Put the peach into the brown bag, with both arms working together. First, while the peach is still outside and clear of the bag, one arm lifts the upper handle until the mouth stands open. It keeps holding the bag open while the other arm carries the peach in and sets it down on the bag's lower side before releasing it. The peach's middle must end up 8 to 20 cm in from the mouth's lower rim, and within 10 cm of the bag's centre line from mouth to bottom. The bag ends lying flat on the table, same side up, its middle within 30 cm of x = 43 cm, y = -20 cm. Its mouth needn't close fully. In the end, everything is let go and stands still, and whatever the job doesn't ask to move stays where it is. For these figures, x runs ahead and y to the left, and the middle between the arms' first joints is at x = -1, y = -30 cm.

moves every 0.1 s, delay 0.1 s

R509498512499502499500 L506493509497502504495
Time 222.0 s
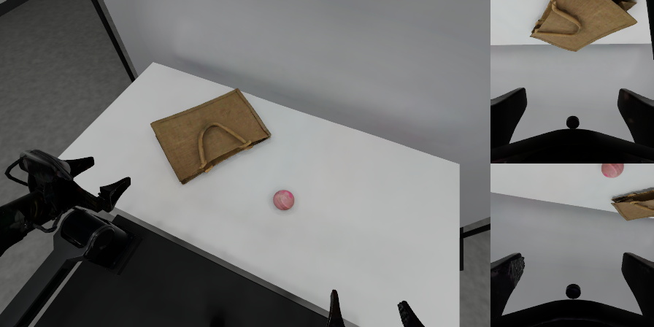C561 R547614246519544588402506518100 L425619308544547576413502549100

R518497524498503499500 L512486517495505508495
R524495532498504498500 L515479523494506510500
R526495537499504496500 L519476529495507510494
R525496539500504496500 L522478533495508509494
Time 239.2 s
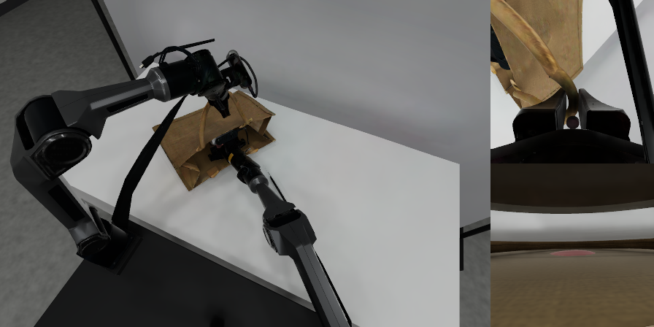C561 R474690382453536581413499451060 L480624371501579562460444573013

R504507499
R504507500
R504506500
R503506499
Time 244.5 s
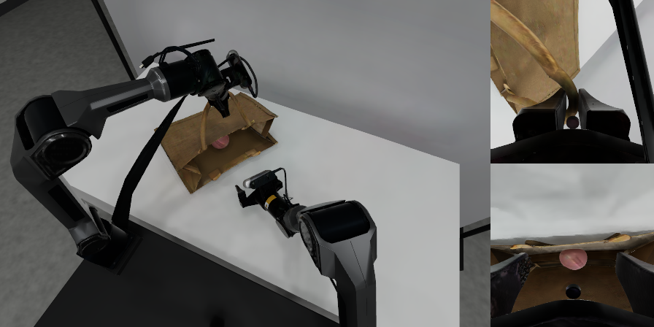C561 R502682333458550576412496453087 L480624371501579562460444573013

R497461508512498503500
R496462510512498503500
R494464512512498503500
R493465514512498503500
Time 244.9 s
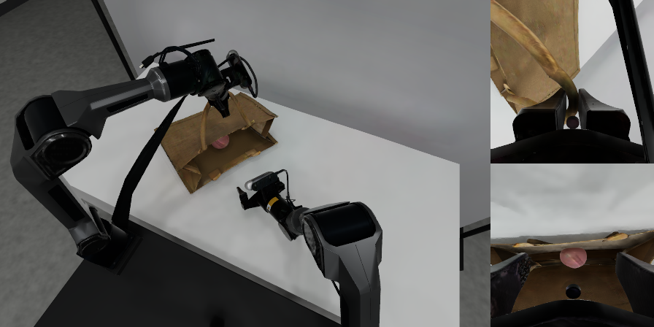C561 R503681331458550575412496453087 L480624371501579562460444573013

R493465515512498503500
R493465515512498503500
R493465515512498503500
R494470513511498503500
R496480509507499502500
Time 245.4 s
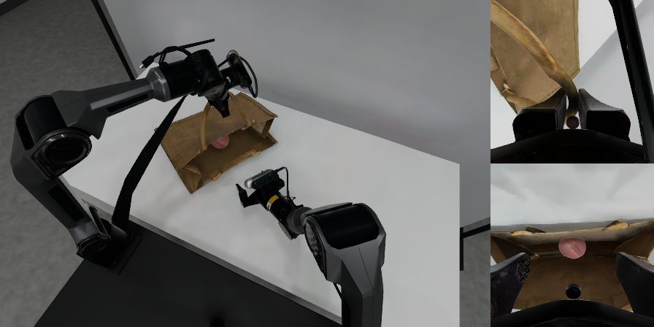C561 R502676333456545578412498452087 L480624371501579562460444573013

R498490505504500501500
R499496502
hold
hold
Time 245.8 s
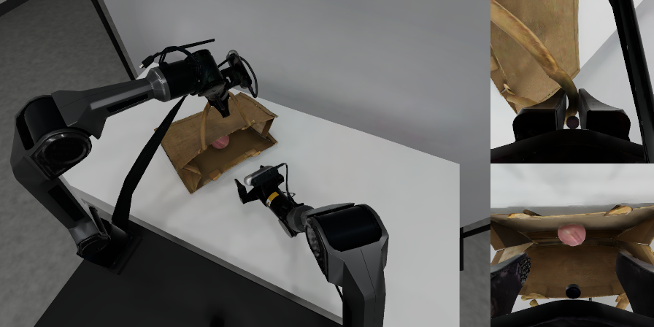C561 R502673334455541579413499451087 L480624371501579562460444573013

hold
L499515501496500497500
L498530503492500495500
L498542504489501493500
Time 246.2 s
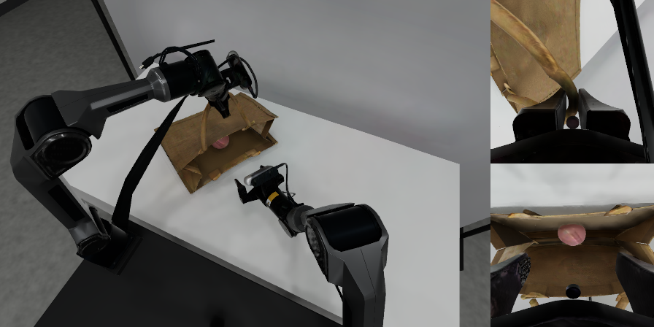C561 R502673334455541579413499451087 L480627371503581559459447574013

L499534504492501496500
L499536504491501496500
L498539506490501495500
L498545506488501493500
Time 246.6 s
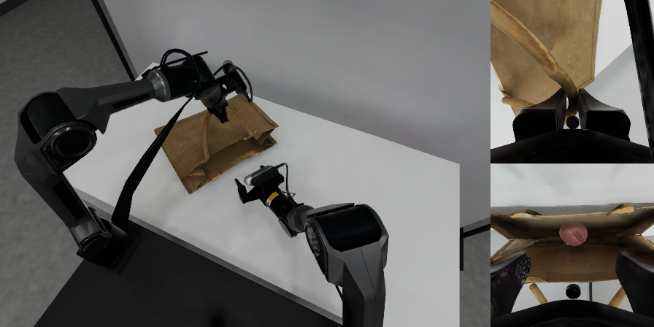C561 R502673335455541580413499451087 L479636373507585551456456578013

L495547510487501492500
L493546511486501492500
L493541511487501492500
L491541513487501493500
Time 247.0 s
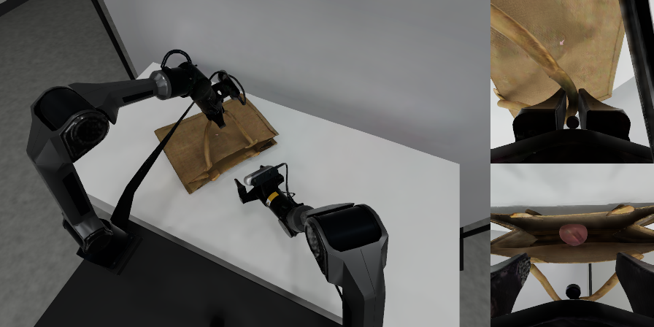C561 R502673335455541580413499451087 L476652376515592536452475584013

L491541515487501492500
L493534513490502493500
L495531512491502494500
L497528511493501495500
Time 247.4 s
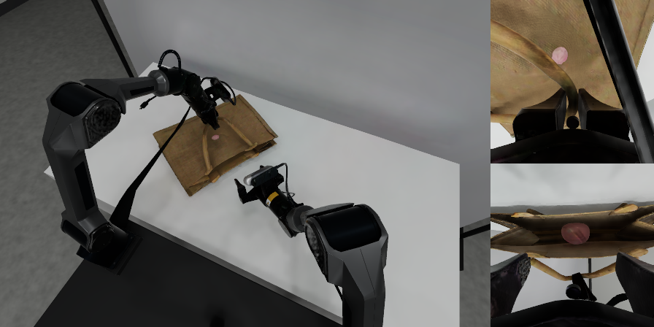C561 R502673334455541580413499451087 L473663380521595525450488586013

L498527510494501495500
L498524507495501496500
L499520506496501497500
L499516506497501497500
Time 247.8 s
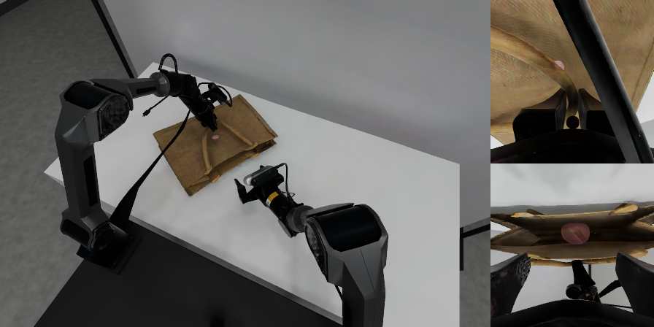C561 R502673334455541580413499451087 L471671382525595517450497587013

L500513505
L500511505
L500510505499500499500
L500509505
